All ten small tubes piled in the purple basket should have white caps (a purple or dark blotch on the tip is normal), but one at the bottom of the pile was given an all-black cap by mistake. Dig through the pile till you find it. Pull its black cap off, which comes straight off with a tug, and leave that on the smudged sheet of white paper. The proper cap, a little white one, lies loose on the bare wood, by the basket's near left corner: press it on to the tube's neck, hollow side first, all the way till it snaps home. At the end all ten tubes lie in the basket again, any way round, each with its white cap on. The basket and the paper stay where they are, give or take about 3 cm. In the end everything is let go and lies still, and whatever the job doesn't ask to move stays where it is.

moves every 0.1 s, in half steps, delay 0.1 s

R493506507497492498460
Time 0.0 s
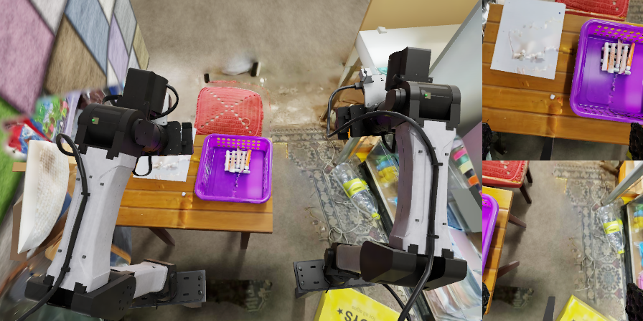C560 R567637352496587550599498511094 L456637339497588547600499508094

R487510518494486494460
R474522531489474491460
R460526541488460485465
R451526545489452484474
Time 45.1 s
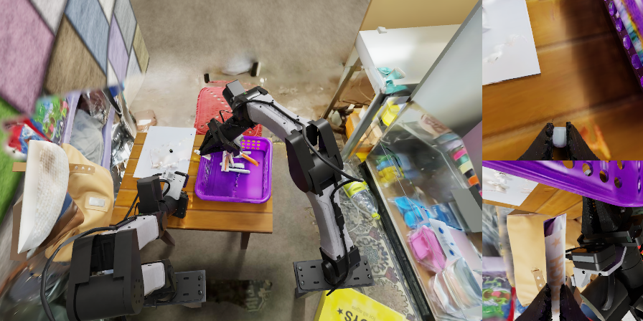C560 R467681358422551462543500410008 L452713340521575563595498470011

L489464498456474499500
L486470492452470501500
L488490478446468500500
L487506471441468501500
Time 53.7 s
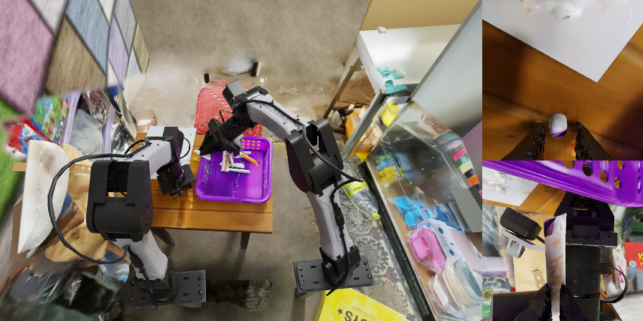C560 R467681358422551462543500410008 L451714341504600495590499544023

L491496515506502509500
L491496515506502509500
L491496515506502509500
L491496515506502509500
L491496515506502509500
L491496515506502509500
L493496515506500506500
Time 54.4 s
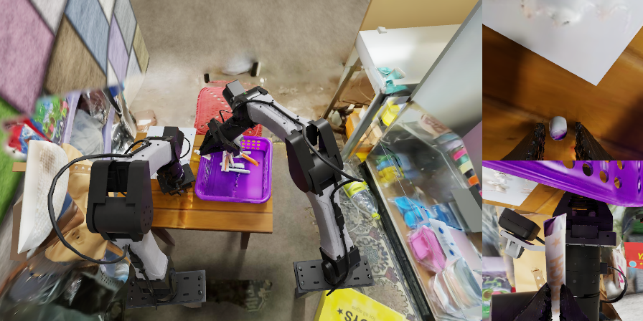C560 R467681358422551462543500410008 L450714342502600496590500544023

L495496511505500503500
L498496508
L499496506
L499496506
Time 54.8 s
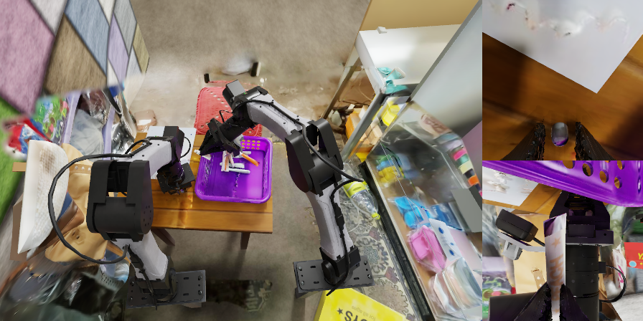C560 R467681358422551462543500410008 L450714343501600497590501544023

L500496504
L500496504
L500496504
L500496504
L500496504
L500496504
L500496504
L500496504
L500496504
L499496502
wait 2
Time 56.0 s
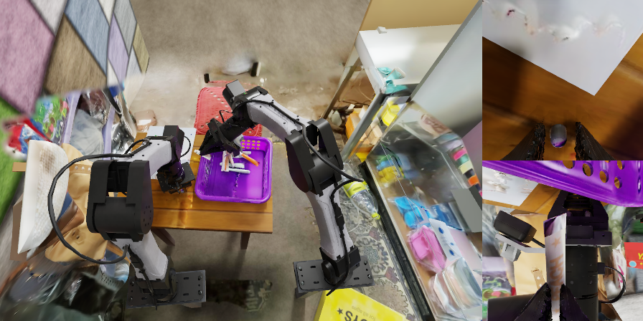C560 R467681358422551462543500410008 L450714343501600498590500544023

hold
L500498500500500500495
L498498499500500500495
L498498499500500500492
L498498499500500500492
L498498499500500500493
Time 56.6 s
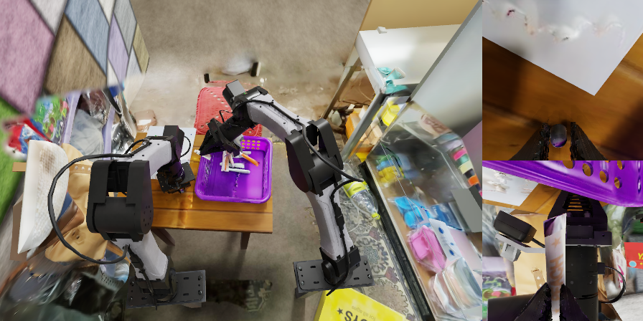C560 R467681358422551462543500410008 L450714343501600498590500544015

L498498499500500500494
L500498500502500501495
L498498499500500500495
L498498499500500500495
